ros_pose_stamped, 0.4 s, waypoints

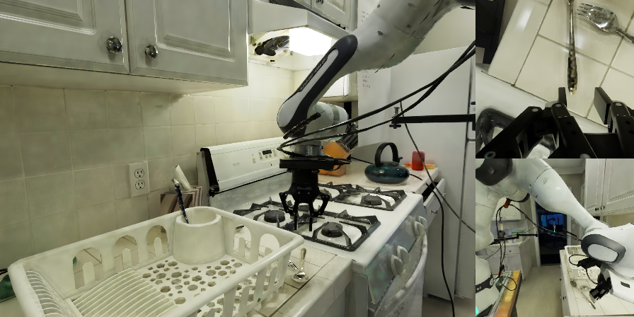R 550 -189 66, -6 31 -95, 98 19 -1, 31. Camera 368 530 365, 46 -88 -15, -89 -46 -2
pose: {position: {x: 0.5501, y: -0.1895, z: 0.0659}, orientation: {x: -0.631, y: -0.760, z: -0.099, w: 0.123}}
gripper: {position: 0.0313}

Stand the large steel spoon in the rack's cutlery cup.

pose: {position: {x: 0.5433, y: -0.1684, z: 0.0137}, orientation: {x: -0.623, y: -0.767, z: -0.098, w: 0.121}}
gripper: {position: 0.0308}
